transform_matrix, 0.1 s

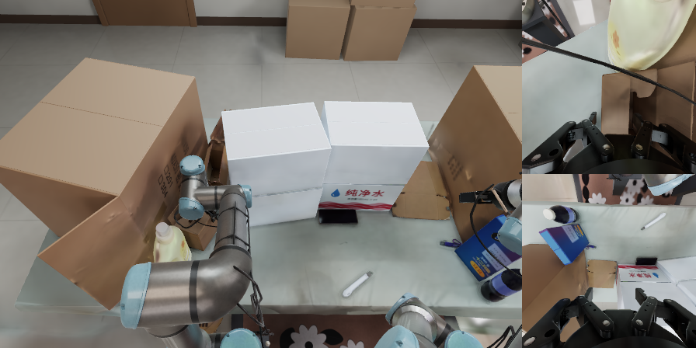R 376 -371 437, 49 0 -87, 0 100 -1, 87. L 477 479 140, 0 0 -100, 45 89 0, 78. Camera -155 259 1239, 61 0 -80, 1 -100 0
right matrix: -0.869 -0.004 0.494 0.376 -0.006 1.000 -0.003 -0.371 -0.494 -0.006 -0.869 0.437; gripper: 0.087
left matrix: -0.893 0.450 -0.002 0.477 0.450 0.893 -0.002 0.479 0.001 -0.002 -1.000 0.140; gripper: 0.078

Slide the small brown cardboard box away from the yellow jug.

right gripper: 0.088
left matrix: -0.893 0.450 -0.003 0.476 0.450 0.893 -0.002 0.479 0.002 -0.003 -1.000 0.136; gripper: 0.038
